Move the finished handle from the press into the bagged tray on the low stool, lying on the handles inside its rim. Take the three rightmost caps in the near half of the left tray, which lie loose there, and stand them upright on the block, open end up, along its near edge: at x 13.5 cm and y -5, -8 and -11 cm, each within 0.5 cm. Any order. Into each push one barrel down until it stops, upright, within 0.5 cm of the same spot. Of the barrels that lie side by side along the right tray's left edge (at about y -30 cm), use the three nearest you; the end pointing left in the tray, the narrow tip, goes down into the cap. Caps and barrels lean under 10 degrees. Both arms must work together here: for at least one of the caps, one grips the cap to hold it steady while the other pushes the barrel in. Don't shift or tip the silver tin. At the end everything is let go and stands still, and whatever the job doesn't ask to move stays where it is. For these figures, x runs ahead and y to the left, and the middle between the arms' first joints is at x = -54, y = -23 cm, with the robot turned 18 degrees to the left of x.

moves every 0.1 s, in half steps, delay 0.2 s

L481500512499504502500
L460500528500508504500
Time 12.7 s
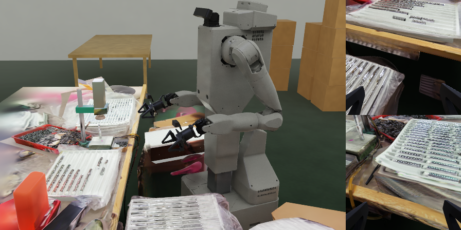C520 R446683767412537469467499594089e598671813 L489685650414538467464498593089e636670711

L428498546499514508493
L408492553498516510493
L389492564498520512489e430530459
L381490569497522514493e420530456
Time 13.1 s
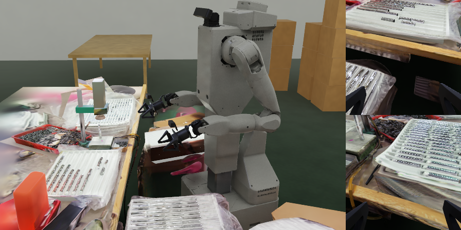C520 R446683767412537469467499594089e598671813 L481687657411536473470497595084e631672709

L377492568497522514490
L378492566497522514494
L376492571497522514490
L374490575499522515493
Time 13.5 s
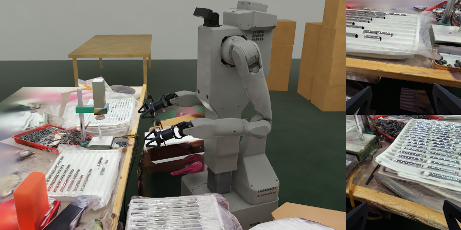C520 R446683767412537469467499594089e598671813 L459688671405528487486497599070e617677702

L373490573499522515489
L372488575499522515493
L375486573499522515490e384500474
L374486575499522515494e380492473
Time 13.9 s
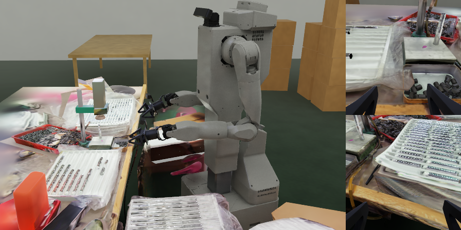C520 R446683767412537469467499594089e598671813 L436689686402520503502497600056e598680699

L389488566498520512492
L398488556498518510495
L423484542499512508495
L446484538500510506500
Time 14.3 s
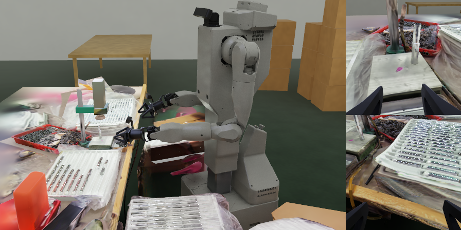C520 R446683767412537469467499594089e598671813 L415690699402513517517499599044e578679695

L472488524500504504500e470492489
L488492510e488496487
L496492505
L495492496
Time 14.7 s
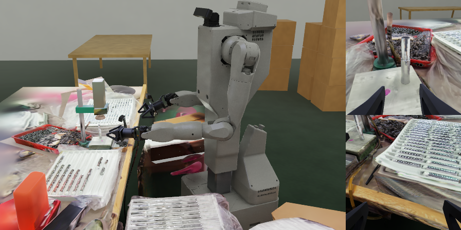C520 R446683767412537469467499594089e598671813 L406689706403509522522500598040e568677694

L496494500
L497494503
L497494503
L497496501
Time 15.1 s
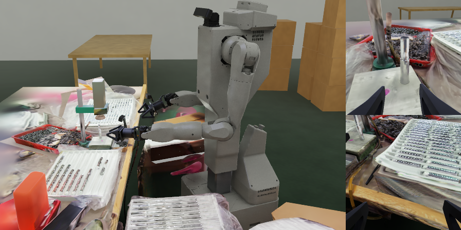C520 R446683767412537469467499594089e598671813 L406689705403509522522500598040e568677693

L499498502
hold
hold
L479496509
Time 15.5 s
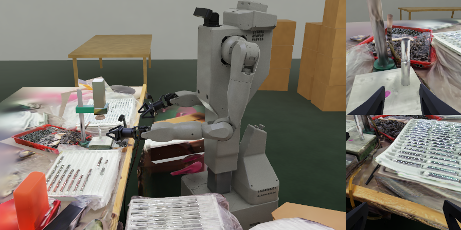C520 R446683767412537469467499594089e598671813 L406688705403509522522500598040e567677693

L460492515
L446486520
L443482522e443482492
L450488516e448482485
L456496509
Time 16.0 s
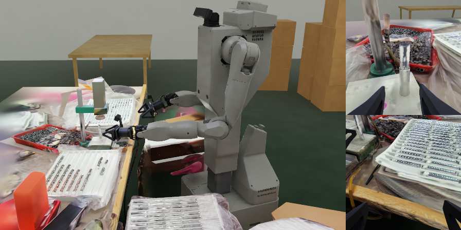C520 R446683767412537469467499594089e598671813 L399688708403510521521500598040e561675694

L475500493500500500460
L491502497500500500460
L499500502500500500475
L501498503500500500487
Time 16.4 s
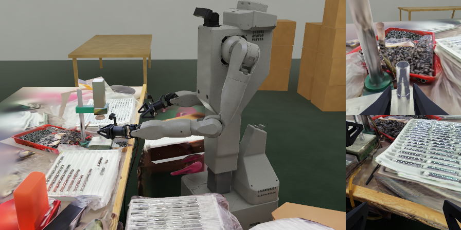C520 R446683767412537469467499594089e598671813 L392688709403510522522500598020e553672692

L501500503500500500487
L501500503502500501487
hold
hold
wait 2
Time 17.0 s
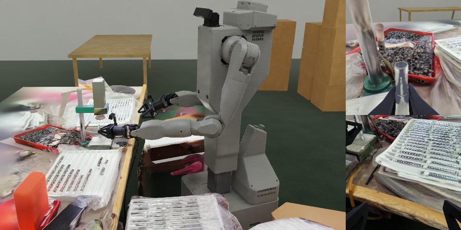C520 R446683767412537469467499594089e598671813 L392687709403509522522500598014e554672693

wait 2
L510484497
L519470494
L549472488
L575486476e573524463
L599506451490504492490e594524435
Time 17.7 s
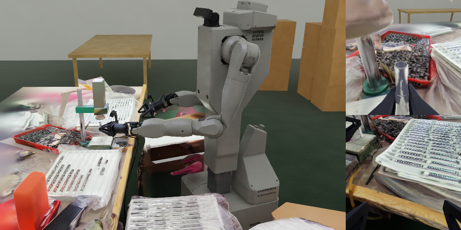C520 R446683767412537469467499594089e598671813 L394682710403508522522500597014e557674692

L570518455488504491490
L570512443484506490490
L545498463489506494490
L545496453482512491490
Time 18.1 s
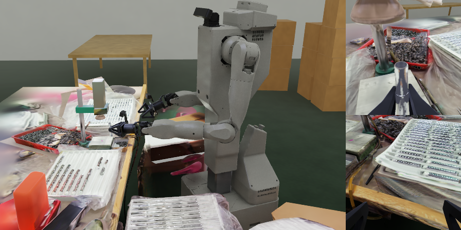C520 R446683767412537469467499594089e598671813 L410683703404514524525503597014e571677683

L536514443479510488490
L541510428475512487490
L536508430477510487490
L540508425473514486490
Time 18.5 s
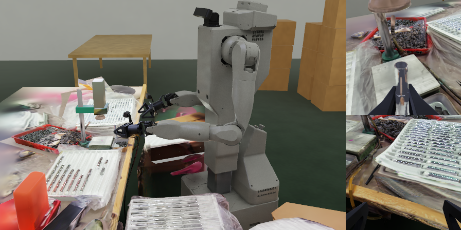C520 R446683767412537469467499594089e598671813 L418683695407523530533511594014e577676671

L535504434477512487490
L540502425473514486490
L535504434476512489490
L540506427473514486490
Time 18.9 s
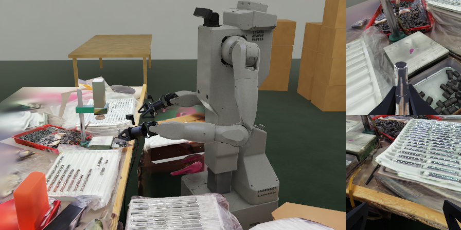C520 R446683767412537469467499594089e598671813 L426685683413536534543522588014e582672656

L536506432477510487490
L540504425473514486490
L535504434477512487490
L541504423473514486490
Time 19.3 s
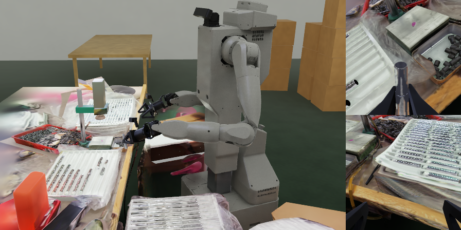C520 R446683767412537469467499594089e598671813 L434687671421550535554530579014e586665641

L533502433476510489490e514462445
L542506422471514485490
L534504438479512488490
L544504422474514484490
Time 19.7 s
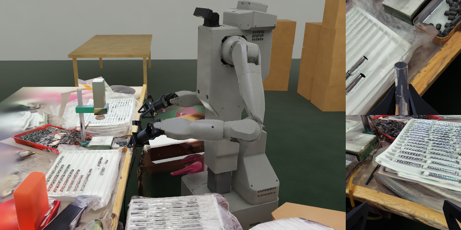C520 R446683767412537469467499594089e598671813 L442689658429562533564537567014e589657629

L531500433478510490490
L542502415471516485490
L532500437478510490490
L544502416471514485490
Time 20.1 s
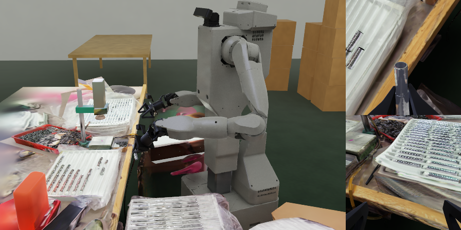C520 R446683767412537469467499594089e598671813 L450691646440574529574539554014e592648619

L560506388461520479490
L573518371454524475490
L568518357455522477490
L560542371463520480490
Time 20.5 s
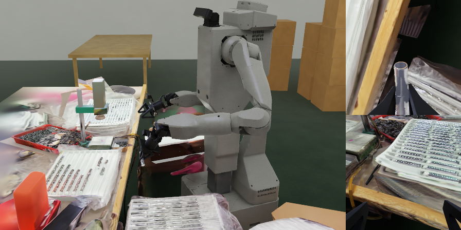C520 R446683767412537469467499594089e598671813 L462695631454587519586538534014e594637610

L557568387466516481490
L548598411476512485490
L540614427483510487490
L528606440486506491490
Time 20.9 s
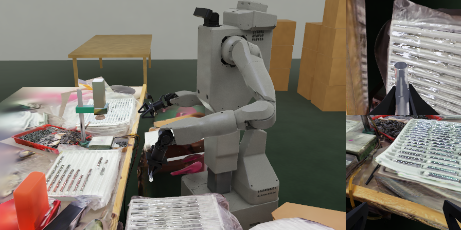C520 R446683767412537469467499594089e598671813 L474705606468595500594532512014e597629604

L523596455490506492490e488538526
L513572475495504496490e489534524
L507558488496502499490
L504546495
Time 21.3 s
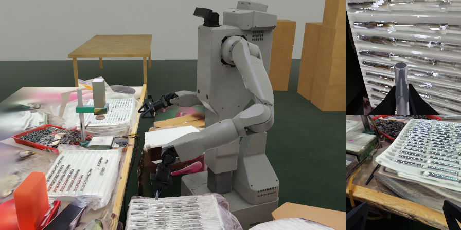C520 R446683767412537469467499594089e598671813 L480725594474596493596526504014e596634607

L500540496
L498536499
L499536502
L497520503
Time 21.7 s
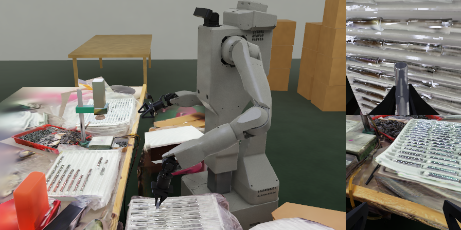C520 R446683767412537469467499594089e598671813 L481734592475596492597526503014e594638610

L497508501
hold
hold
hold
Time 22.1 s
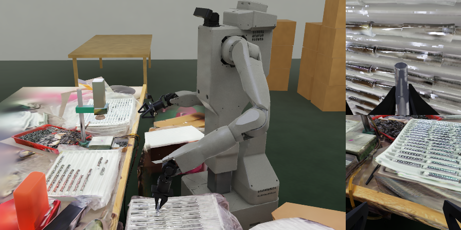C520 R446683767412537469467499594089e598671813 L481738593475596492597525503014e593640612

hold
L498498499500500500519
L501498498500500500519
L501498498500500500516
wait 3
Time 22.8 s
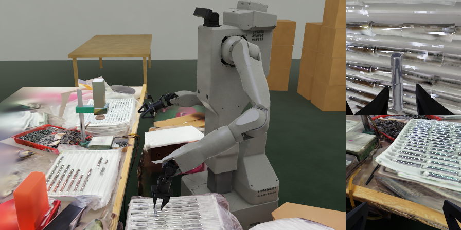C520 R446683767412537469467499594089e598671813 L481738593475596492597525503032e593640612

hold
hold
hold
L506476502
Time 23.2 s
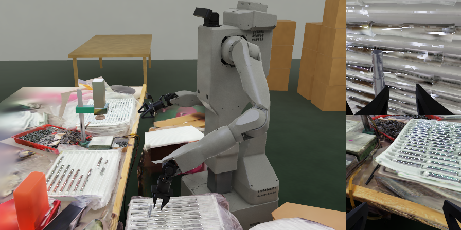C520 R446683767412537469467499594089e598671813 L481738593475596492597525503032e593639612

L513450505
R494496500503490497460 L512414509
R490492498507482494460 L509392505
R478482502512470490460 L489372519
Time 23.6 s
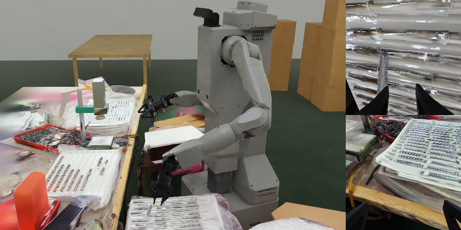C520 R446683766413538468466500594082e597671815 L481732595475596493597526503032e595637610

R470474502517462489460 L470364529
R462468499520450486475e363494635 L449362539
R458466499523444483492e333476652 L436364547497500501500
R455464501527434478500e302454668 L415390558496500499491
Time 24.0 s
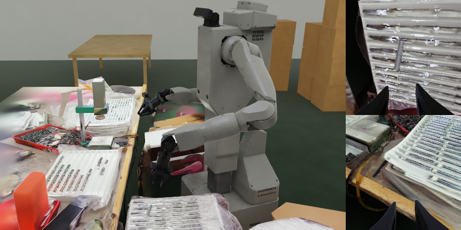C520 R444682765424547455448497585017e586671827 L480708599476597492597524503032e597628604

R450462503531426475500e270428680 L391412571494502500491
R445456503534418470500e237396689 L382448578496504500494e382546542
R452460508531430475500e273402659 L415478563498504499500e413538538
R449456511534422470500e243370661 L410494565497502497500e398534546
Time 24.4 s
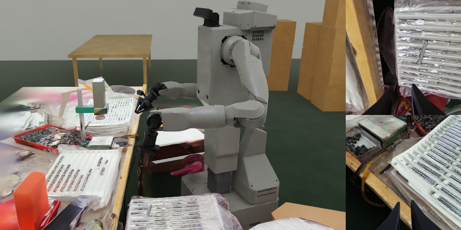C520 R439679764439555444430495571013e568669843 L463687609478597488597522502022e584629605

R440454518540414468500e217338656 L393500571492500493500
R432452522543406465500e194312641 L361490581491500495500e346516571
R419464530545400463500e185302610 L341484601491502495500e328506586
R402474541550398463500e184302576 L335484608490502492500e318494601
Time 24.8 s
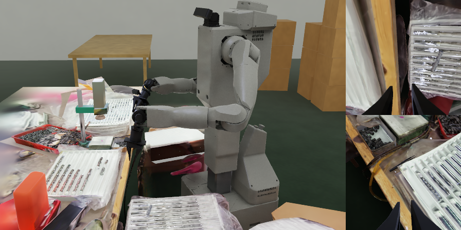C520 R437677760458564435414496551013e548662855 L448688619482597484598518501022e565635613

R395488553549404465500e206316545 L334488605490502492500e319482610
R392500562549408465500e228330521 L333488607488502491500e318470623
R399514572546420468500e267352513 L350496596489502494500e339468618
R405528578544432473500e301370508 L366506587491502495500e359468617
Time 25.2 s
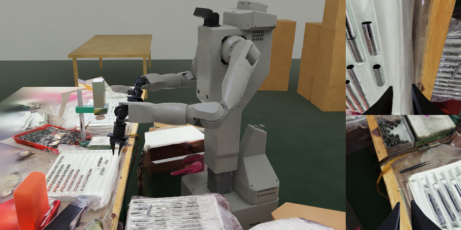C520 R434677755480570432404500527013e527654861 L427687631485597481599515499022e543635626

R414522583539446476500e335384508 L399522567493502495500e396478596
R420514584535456481500e365398508 L431536547e430488574
R431504579529468485500e393414507 L466526528e465496543
R441498568523476489500e421432507 L494514511
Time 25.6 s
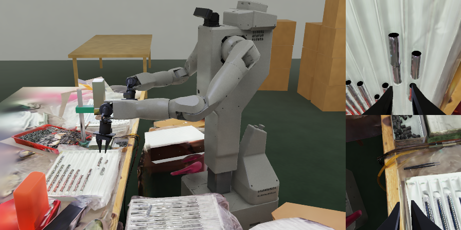C520 R430681755499576436400505508013e512646861 L410690642488596477599512498022e525632639

R454492551517486495500e447452506 L503504492
R467488533509494499500e471472504 L503502491
R483488513 L502500494
hold
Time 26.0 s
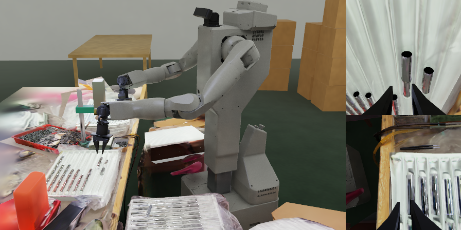C520 R423682763511583445401511497013e501638862 L407693645488596476599511497022e520632645

R505506498
R503504497
hold
hold
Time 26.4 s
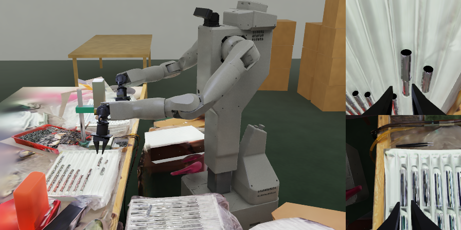C520 R421680764510583446401510496013e500636862 L407693645488596476599511497022e521632644

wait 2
R504510501 L502516505
R508520503 L502532511500498500500
R508526503 L501542513
R506528502 L503546516
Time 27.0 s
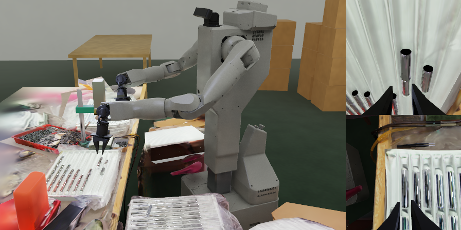C520 R422681764511583445401510496013e500637862 L407693644488596476599511498022e521632645

R502520501 L503536516
R500514500 L500526511
R498508499 L498516506
R496506500 L499510504
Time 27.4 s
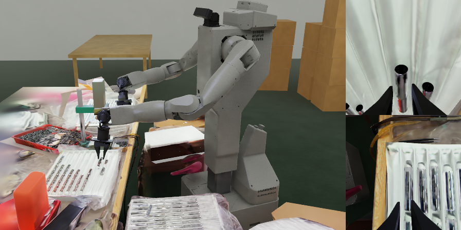C520 R423686764511583446401511496013e502638862 L408700645489596476599511499022e521634647

R497504501 L500506506
L499506508
L499506508
L499504508
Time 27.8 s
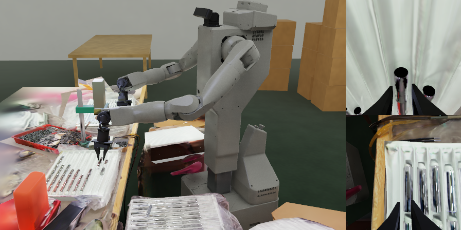C520 R423687764511583446401511496013e502638861 L407701645489596476599511499022e520634648

L499504508
L500504504
hold
hold
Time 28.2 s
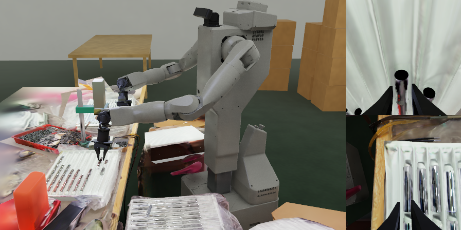C520 R423687764511583446401511496013e502638861 L407702645489596476599511499022e520635648

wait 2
R497504501 L499500502
R496510500 L499502502
R496512499
R499512497
R501506498
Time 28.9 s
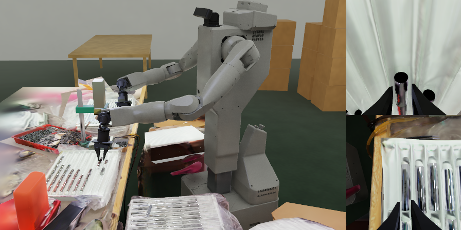C520 R422688765511583446401510496013e502639861 L407702646489596476599511499022e520635648

R501506498
R501506498500502500495 L502500501500498500495
R501506498500502500495 L502500501500498500495
R503504499500500500495 L500502500500498500495
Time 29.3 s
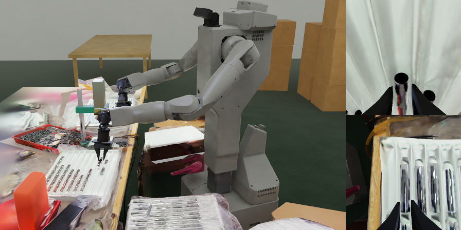C520 R422689765511583445401510496012e502639861 L407702646489596476599511499021e520635648

R503504499500500500495 L500500500500500500495
R503504499500500500495 L500500500502500501495
R503502499500500500495 L500500500502500501495
R503502499500500500507 L501502498500500500507
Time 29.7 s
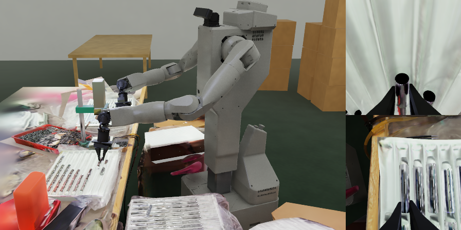C520 R422689764510583445401510497010e502639861 L407702646489596476599511499016e520635648

hold
hold
hold
hold
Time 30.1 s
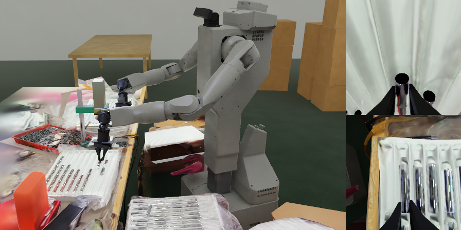C520 R422689764510583445400509497010e502639861 L407702646489596476599511499016e520635648

R502482501 L502480501500500500505
R502464501 L502460501
R499452497502494505500 L502450511510498502500
R492446497506488513500 L503450516519494505500
R486444491511478523500 L509458529533490508500
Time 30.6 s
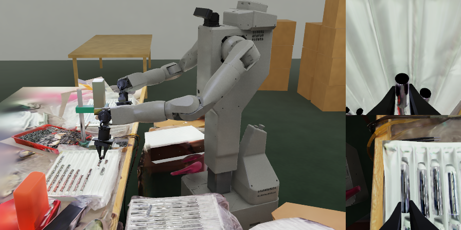C520 R424687764511583446401510496010e502639861 L408699648489597477599511498016e521635647

R485444484512468530500 L521474542542490507500
R484440475514460537500 L531486554549490507500
R482438474517458540500 L534486559553488507500
R484434473518456543500 L532484563555488507500
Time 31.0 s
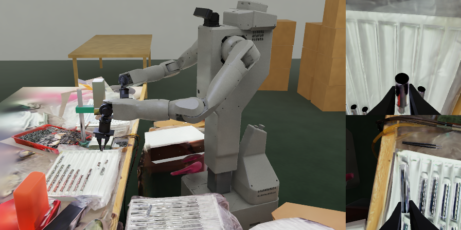C520 R424681761507589455402496478010e498634862 L409690656483599502598517508016e526637643

R482432472518456543500 L528482562554488509500
R484434473519456541500 L527482565554488509500
R485434471517456540500 L528486568555490507500
R483438470516456542500 L521496576555490507500
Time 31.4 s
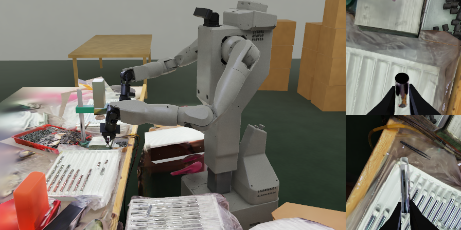C520 R423673756493595468419476447010e491629860 L414684669475589538596517524016e535646643

R483444470518456543500 L512500583556490510500
R482458468519456541500 L503508597556490510500
R482464463520456539500 L498514604557490508500
R478472460519458541500 L496514599555492507500
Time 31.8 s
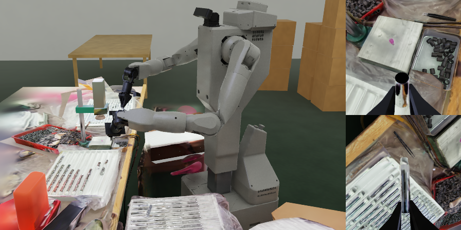C520 R422665750474594476449466421010e487626858 L416682681464566566592512538016e544656651

R478476456517456540500 L494512592552492509500
R481478454517456540500 L491510576540494506500
R477478458519456541500 L489508564531496503500
R477478458517456540500 L478504549518498502500
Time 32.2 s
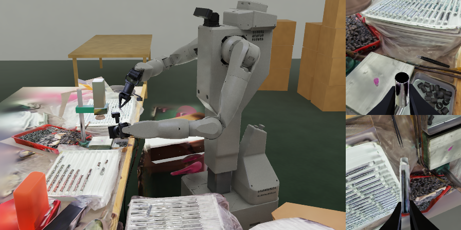C520 R419664743456587479486470406010e483625855 L415684699456535582588502547016e547665666

R477478458518458539500e492502486 L465498536508498503500
R479480465517464536500e493502489 L469496525
R485484467514468531500 L475492516
R487488478511476521500 L484498513
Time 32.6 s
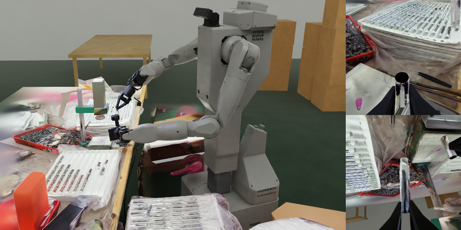C520 R415662734440575473523484404010e482625853 L412687708454526585587496549016e545666674

R483482487506484517500 L488506510
R483478494502494511500 L493502508
R487482501 L494498504
R490488505 L496492500
